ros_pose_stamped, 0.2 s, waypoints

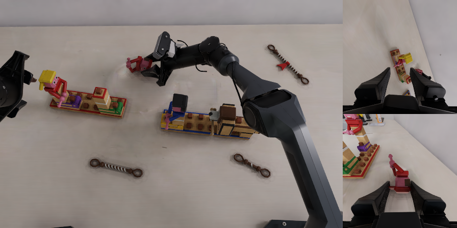R 525 71 35, 19 84 -51, 98 -20 2, 49. L 323 328 211, 57 3 -82, 74 -45 50, 50. Camera -4 8 698, 47 -1 -88, -2 -100 0
right_pose: {position: {x: 0.5253, y: 0.0710, z: 0.0350}, orientation: {x: -0.670, y: -0.552, z: -0.391, w: 0.305}}
right_gripper: {position: 0.0493}
left_pose: {position: {x: 0.3231, y: 0.3276, z: 0.2110}, orientation: {x: 0.811, y: 0.502, z: 0.265, w: 0.143}}
left_gripper: {position: 0.0502}

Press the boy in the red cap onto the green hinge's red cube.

right_pose: {position: {x: 0.4813, y: 0.0921, z: 0.0679}, orientation: {x: -0.585, y: -0.682, z: -0.369, w: 0.240}}
right_gripper: {position: 0.0067}
left_pose: {position: {x: 0.3236, y: 0.3272, z: 0.2119}, orientation: {x: 0.807, y: 0.508, z: 0.266, w: 0.143}}
left_gripper: {position: 0.0513}
